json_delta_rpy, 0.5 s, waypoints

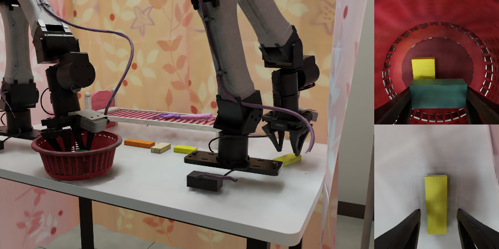R 177 -397 37, 18 -8 -98, -40 -92 0, 45. L -96 25 42, -1 -19 -98, -100 0 1, 59. Camera -689 -517 269, 89 40 -20, 41 -91 1

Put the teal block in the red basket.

{"right": {"position": {"x": 0.5, "y": 0.7, "z": 0.8}, "rotation": {"roll": 0.2, "pitch": -0.4, "yaw": 0.8}}, "left": {"position": {"x": -0.4, "y": -3.4, "z": -5.2}, "rotation": {"roll": -1.0, "pitch": -0.7, "yaw": 0.0}, "grip": 0.20}}
